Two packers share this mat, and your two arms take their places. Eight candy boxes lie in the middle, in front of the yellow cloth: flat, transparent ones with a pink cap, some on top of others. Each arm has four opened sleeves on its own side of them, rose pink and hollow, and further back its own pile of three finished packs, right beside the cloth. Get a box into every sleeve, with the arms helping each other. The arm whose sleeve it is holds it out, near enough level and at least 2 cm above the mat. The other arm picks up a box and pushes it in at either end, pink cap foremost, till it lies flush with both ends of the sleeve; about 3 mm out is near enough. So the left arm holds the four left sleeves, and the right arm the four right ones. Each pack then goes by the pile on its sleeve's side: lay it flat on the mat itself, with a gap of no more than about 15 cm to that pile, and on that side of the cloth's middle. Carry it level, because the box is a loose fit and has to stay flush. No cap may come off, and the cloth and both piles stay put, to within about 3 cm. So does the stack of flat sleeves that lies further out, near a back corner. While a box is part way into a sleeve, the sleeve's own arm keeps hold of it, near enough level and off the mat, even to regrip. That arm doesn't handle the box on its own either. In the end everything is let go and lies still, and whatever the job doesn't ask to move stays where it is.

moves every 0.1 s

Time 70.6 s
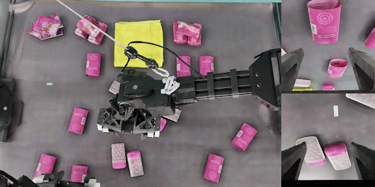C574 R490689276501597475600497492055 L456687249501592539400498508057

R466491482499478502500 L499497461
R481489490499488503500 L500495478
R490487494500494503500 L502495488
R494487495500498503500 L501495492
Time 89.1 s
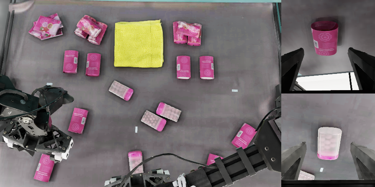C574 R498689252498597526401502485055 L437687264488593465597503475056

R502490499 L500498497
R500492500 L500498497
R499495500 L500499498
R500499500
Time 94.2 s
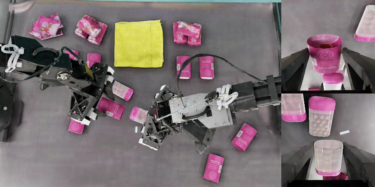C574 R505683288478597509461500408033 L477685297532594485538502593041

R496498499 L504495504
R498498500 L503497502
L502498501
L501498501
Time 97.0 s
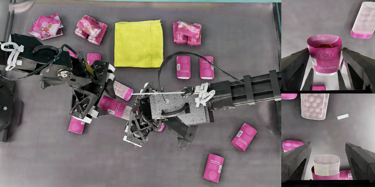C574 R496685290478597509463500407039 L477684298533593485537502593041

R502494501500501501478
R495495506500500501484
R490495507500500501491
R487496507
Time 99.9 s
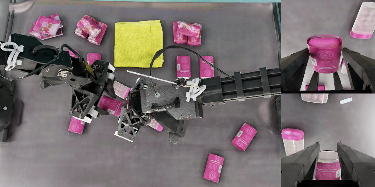C574 R491684293477597509463500407021 L477683298533593485538502593041

R505500498 L487500512500509500490
R510501496 L470501528500519500490
R515500494 L454504541500527501490
R523501493500501500505 L442505549499532502490
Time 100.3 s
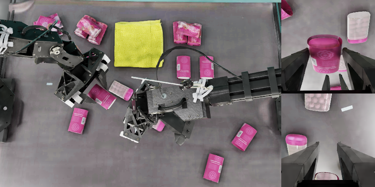C574 R495684292478597509462500407021 L468682308529593477563499577041

R529502495500501500505 L437504550498534502490
R535504497500501500513 L435504549498536503490
R540506501500501500510 L435505548498537503490
R542508502500501500515 L436504548498537503490
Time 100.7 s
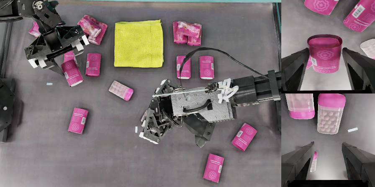C574 R508684292477597510460500408035 L448682325515593466592499539041

R542507501500501500510 L438504550498537503490
R540508501500502499513 L447512542498531503490
R537508502500502499508 L455520535498526503490
R531508501500501499509 L473531520498515502490
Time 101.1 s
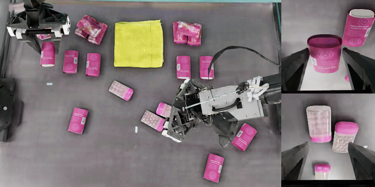C574 R521684293476597510458499409050 L432686339501593462600500502041

R525508501500500499505 L486539509498506501490
R518508500 L493535502
R512507500 L493529498
R507507499 L493518496
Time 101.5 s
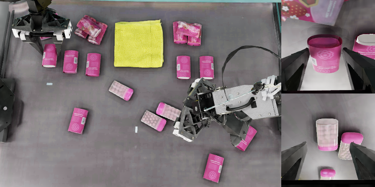C574 R526685293476596510457499410054 L431695342500593463600500498041

R504506499 L493511496497500502490
R503507500 L493506496497500502490
R502506499 L494505496
R502507499 L494505496
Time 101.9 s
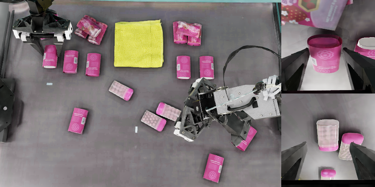C574 R527684293476596510457499410054 L431696341499593463600500498041

R502507499 L494505496
R502507499 L494504497
R502507499 L496502497
R501504500 L498501498
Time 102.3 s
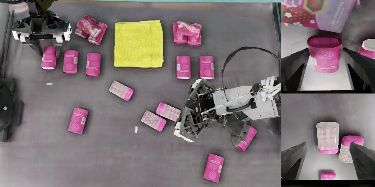C574 R527686293477597510458499409054 L430697341498592461600501499041

R501502501
hold
hold
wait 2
L500500500501500500517
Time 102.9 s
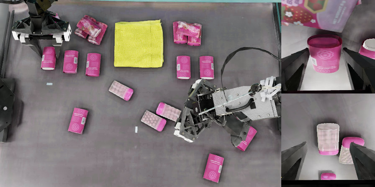C574 R527686293477597510458499409054 L429697340498592461600502499043

L500500500501500500517
L500490502501500499512
L501481502
L509467492501501499500
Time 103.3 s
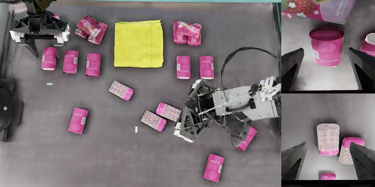C574 R527686293477597510458499409054 L429694339498592460600502498056

L518456483502502499500
L532468460502506499500
L542484443502509499500
L546496430501510499500
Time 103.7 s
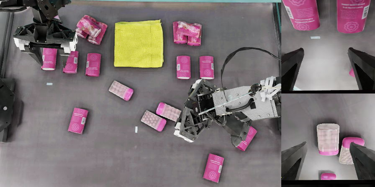C574 R527686293477597510458499409054 L439686325494592462600503492057

L545499428500509498500
L542500431500509498500
L539500435500508499500
L532500451500506499500
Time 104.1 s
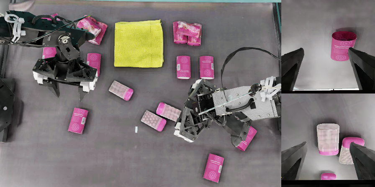C574 R527686293477597510458499409054 L451687302490592462598503482057

L525499466501504498500
L515499484
L510498494
L507498498
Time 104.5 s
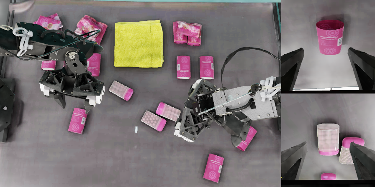C574 R527686293477597510458499409054 L455687296490592463598503479057

L507498499
L506498498
L506497498
L504498498
L503499499
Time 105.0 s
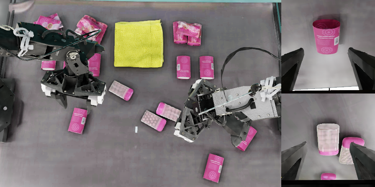C574 R527686293477597510458499409054 L456687296491593464598502480057

hold
hold
hold
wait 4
R498507501 L499508498
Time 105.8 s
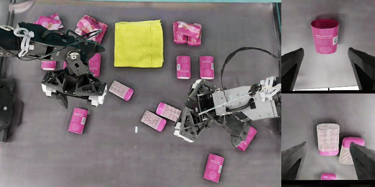C574 R527686293477597510458499409054 L457687296491593464598501480057

R495514501 L497515497
R493525503500499500500 L496524493
R491532505 L493532489
R493527505 L492527490
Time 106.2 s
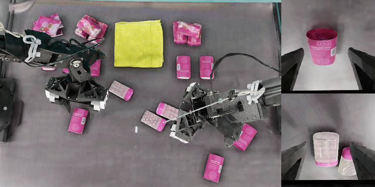C574 R525695294477597510459500409054 L457694294492593464598501481057

R495519504 L493520493
R497510503 L494511496
R498504503 L495506498
R499501503500501500493 L495503498
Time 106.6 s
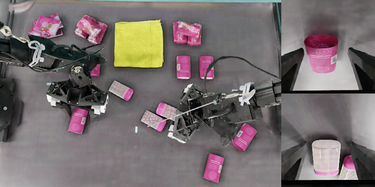C574 R524698294477597510460500408053 L457697293492593464598501481057

R499501502500501500493 L494503499
R499500502 L494502499
R499499502 L496502499
L498501500
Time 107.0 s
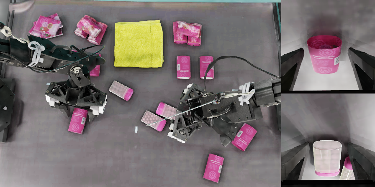C574 R524698294478597510459500409048 L455698292491593464598501480057

R498499501
R499500501500500500477 L499500500499500501474
R499500500500500500477 L499500500499500501474
R499499500500500500486 L500501500500500500484
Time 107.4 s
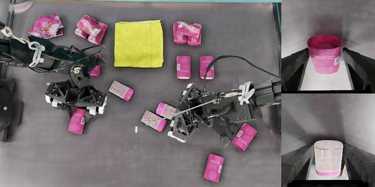C574 R524698294478597510459500409034 L455698292491592463598502480041

R499499500500500500491 L500500501500500500490
R498499500500500501491 L501500501500500500490
R499499500500500500491 L500500501500500500490
R499497500 L500493501
R500495500 L500487501
R500488500 L506468502500496500490
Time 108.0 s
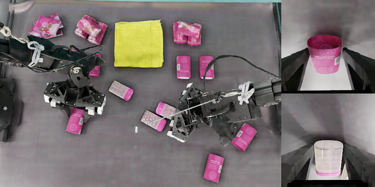C574 R524698295478597510459500409033 L454696292489592463598503479041

R500480499 L514452506501491499490
R500469500 L536457516501476498490
R501462500 L552471526501462497490
R510464502500503502490 L563484532501454497490
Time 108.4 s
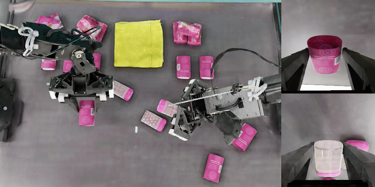C574 R525689295478597510458500409033 L465685297501593462599504511041

R519470504500507501490 L565492533500453498490
R519484509500508500490 L566495533500453498490
R515494512500507499490 L566495533500453497490
R503499513500505499490 L562495531501456497490
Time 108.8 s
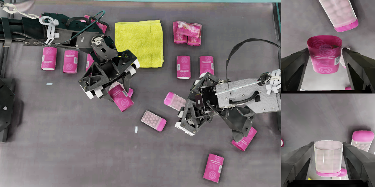C574 R529683298479597512451500413033 L486685307520593469576504565041

R494501512 L557495530501461497490
R490501508 L542494522501472497490
R491500505 L530494515501481498490
R495500502 L518493507501491498490
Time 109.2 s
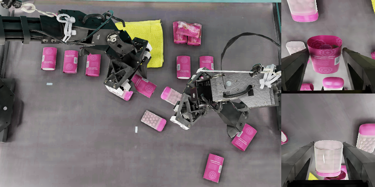C574 R527683301479597512449500414033 L498686314529593479550504586041

R497501501 L511493503501497498490
R499501500 L507492500
L506492500
L506492499
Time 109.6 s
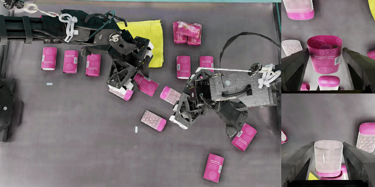C574 R526683301479597512449500414033 L499686315530593480549503587041

L506492499
L504494500
L502495500
L501496500
